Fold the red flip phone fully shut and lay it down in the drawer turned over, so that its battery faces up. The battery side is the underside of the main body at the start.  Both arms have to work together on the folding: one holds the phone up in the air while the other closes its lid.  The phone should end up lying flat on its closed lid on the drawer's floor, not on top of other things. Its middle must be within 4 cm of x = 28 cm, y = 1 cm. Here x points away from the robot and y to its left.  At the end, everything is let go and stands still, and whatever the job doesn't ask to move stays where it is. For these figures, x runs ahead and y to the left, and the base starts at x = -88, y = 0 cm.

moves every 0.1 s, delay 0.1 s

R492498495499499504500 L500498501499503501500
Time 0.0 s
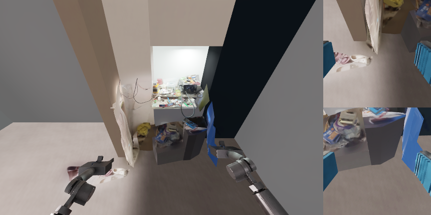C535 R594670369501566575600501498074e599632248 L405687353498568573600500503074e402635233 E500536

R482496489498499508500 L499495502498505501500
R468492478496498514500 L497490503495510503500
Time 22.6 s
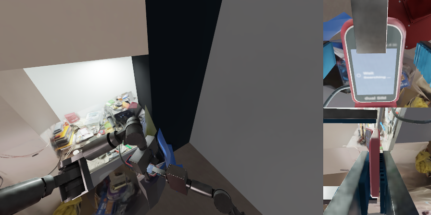C535 R489650319412521542519598491007e588634231 L488650319518598490456499410073e422597298 E500536

L499496500
L498492501
R500500500495502503493 L497485502
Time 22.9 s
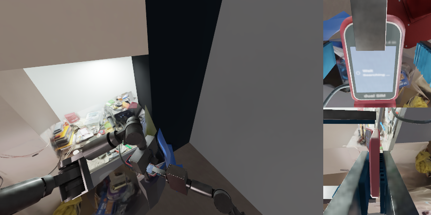C535 R489650319412521542519598489007e588634230 L487648319517598490457499410073e422596299 E500536

R500500500490503505493 L496479502
R499501500478505510493e496500499 L489482505499500498500
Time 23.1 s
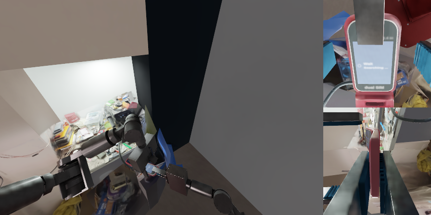C535 R489650319412522542513597477007e587634230 L486643320518598490456499410073e421595300 E500536

R500500500468507515493e493500497 L483487508498500496500
R500500500461509518493 L479495510497500494500
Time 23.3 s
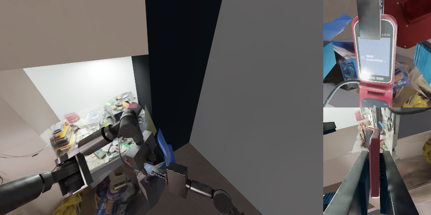C535 R489650319412522542503591459007e585634229 L483641321521597489456499410073e418594300 E500536

R499500500455511521493 L476502511497499493500
R499499500453512522493 L477505511497499494500
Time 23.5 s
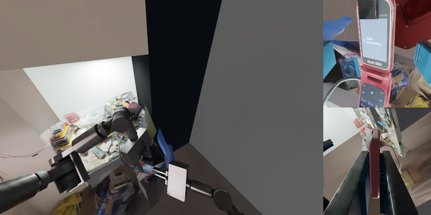C535 R489650319412522542485570431007e580634227 L478641324526596487457500410073e412595300 E500536

R499499500452512522493e488498496 L477507510497500494500
R499499500452511523493e493499499 L478507510497500493500
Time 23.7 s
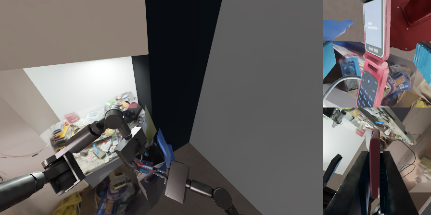C535 R489650319412522542464525410007e576633226 L472642327532594485456500410073e406597299 E500536

R500500500453511522493 L478509510497499494500
R500499500452511522493 L478509511497499494500
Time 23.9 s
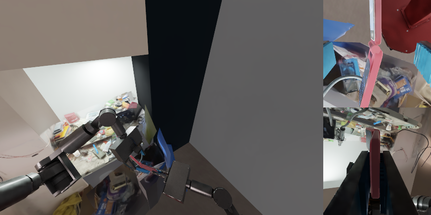C535 R489650319412522541455485412007e572632225 L467644329536592483456500410073e401598298 E500536

R500499500452512522493e489498498 L477508511497499493500
R499500500453512522493e493498498 L479508510497499493500
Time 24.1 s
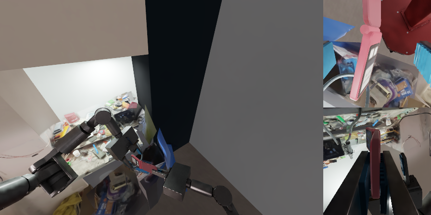C535 R489650319412522542453454425007e570632225 L463645331540590481457501410073e398598297 E500536

R500501500453511522493 L480508509497500494500
R500499500455511521493 L487507506497500496500
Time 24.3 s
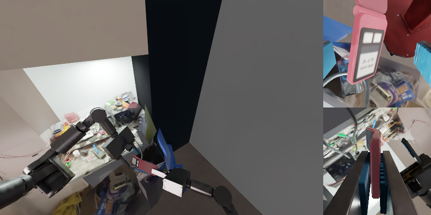C535 R489650319412522541458423452007e568631224 L459647333544587479456501410073e395599296 E500536

R500499500458510520493 L493507503
R499500500468507515493e502501501 L500509500
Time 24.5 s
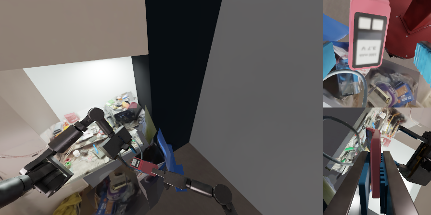C535 R489650319411522541471405489007e565630224 L457649334546586478457500410073e394599296 E500536

R499500500477506511493e505502501 L505512497
R500500500486504507493 L507512496
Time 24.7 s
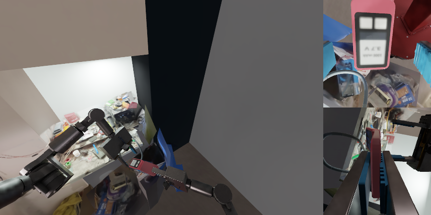C535 R489650319412522541477403502007e565630224 L458651333546586478458500409073e395600295 E500536

R500499500493502503493 L507512497
R500500500497500501493 L505510498
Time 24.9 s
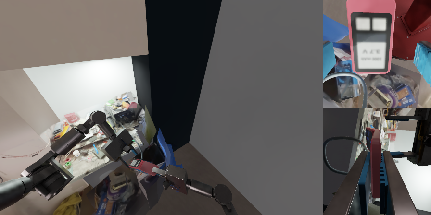C535 R489650319412522541480402508007e565630224 L460654333546586478457500410073e395601294 E500536

Re520506504 L504507498
Re519506503 L502504499
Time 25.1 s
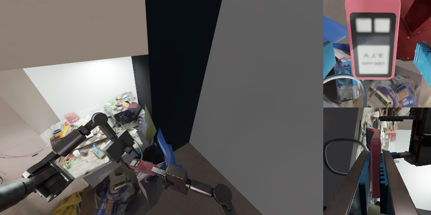C535 R489650319411522541480402509007e569631224 L460655332546586478457500410073e396602294 E500536

hold
hold
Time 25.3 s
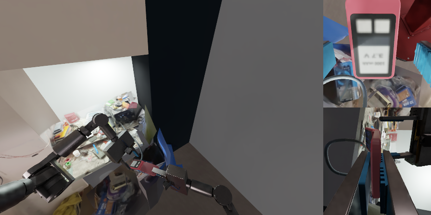C535 R489650319411522541480402509007e569632225 L461655332546586478457500410073e396602294 E500536

hold
hold
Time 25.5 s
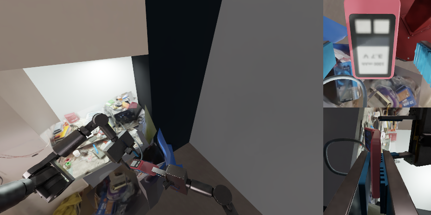C535 R489650319411522541480402509007e569632225 L461655332546586478457500410073e396602294 E500536

hold
hold
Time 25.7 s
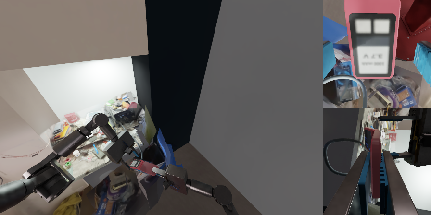C535 R489650319411522541480402509007e570632225 L461655332546586478457500410073e396602294 E500536

hold
hold
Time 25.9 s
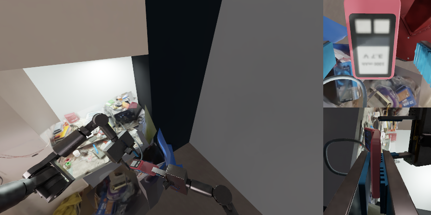C535 R489650319411522541480402509007e570632225 L461655332546586478457500410073e396602294 E500536

hold
L501502500499500499494
L503505501498501498494
L504508501
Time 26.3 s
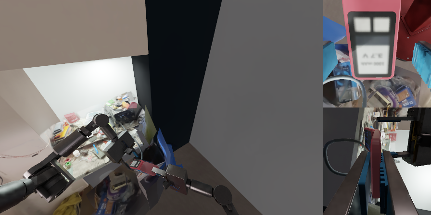C535 R489650319411522541480402509007e570632225 L461657332546585476456498410068e397602294 E500536

L505509499498500500500
L504508498
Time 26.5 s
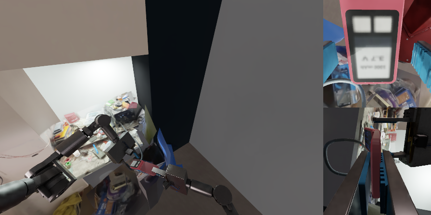C535 R489650319411522541480402509007e570632225 L462659332547584475457497410068e398602295 E500536

L503505499
L502503499
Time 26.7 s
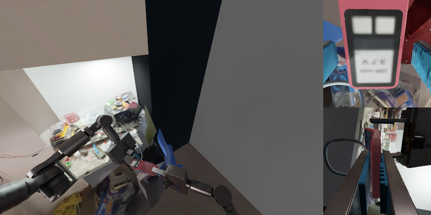C535 R489650319411522541480402509007e570632225 L463660332547585475457497410068e399602295 E500536

L501502499
L501501500500500500460
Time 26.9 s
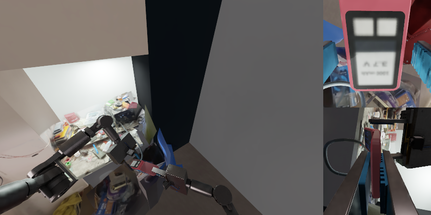C535 R489650319411522541480402509007e570632225 L463660332547585475457497410059e399602294 E500536

L500500500500500500460
L500500500500500500460
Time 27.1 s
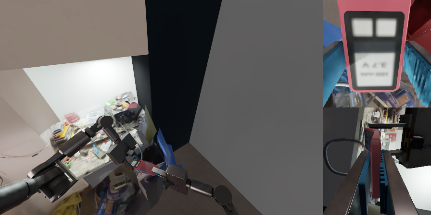C535 R489650319411522541480402509007e570632225 L463660332547585475457497410050e399602294 E500536

L500500500500500500460
L500500500500500500460
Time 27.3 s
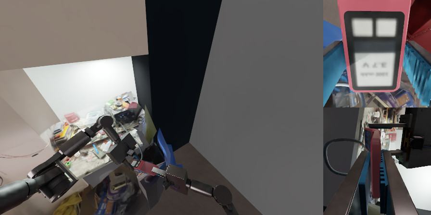C535 R489650319411522541480402509007e570632225 L463660332547585475456497410050e399602294 E500536

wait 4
R500500500500500500538
R500500500500500500538
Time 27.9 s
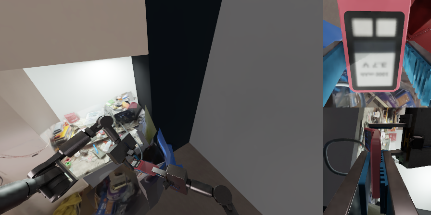C535 R489650319411522541480402509025e570632225 L463660332547585475456497410050e399602294 E500536

R500500500500500500519
hold
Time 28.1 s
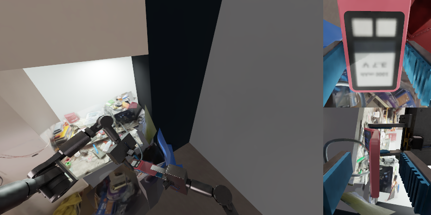C535 R489650319411522541480402509044e570632225 L463660332547585475457497410050e399602294 E500536

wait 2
R500506500
R501512499
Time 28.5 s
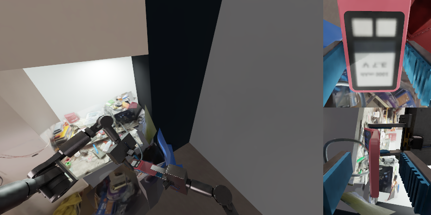C535 R488650319411522541480402509044e570632225 L463660332547585475457497410050e399602294 E500536

R501518499
R501522499e522505506
